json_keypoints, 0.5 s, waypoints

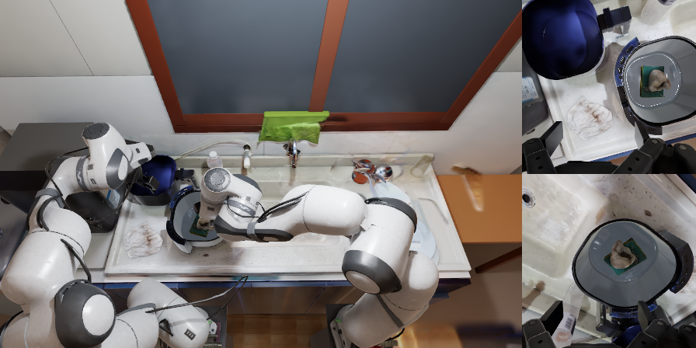R 397 222 269, 28 19 -94, -57 82 0, 88. L 429 469 326, 7 -2 -100, -28 -96 0, 86. Camera -124 42 1277, 54 0 -84, -1 -100 0
{"right": {"points": [363.1, 199.2, 381.3, 428.1, 177.7, 268.8, 366.4, 266.8, 268.3]}, "left": {"points": [421.0, 471.4, 445.5, 414.2, 417.5, 326.0, 443.8, 519.5, 325.5]}}

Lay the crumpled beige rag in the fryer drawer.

{"right": {"points": [364.7, 201.7, 380.1, 429.3, 180.6, 267.4, 367.7, 269.5, 267.3]}, "left": {"points": [421.4, 471.4, 445.3, 414.5, 417.7, 325.9, 443.9, 519.2, 325.3]}}
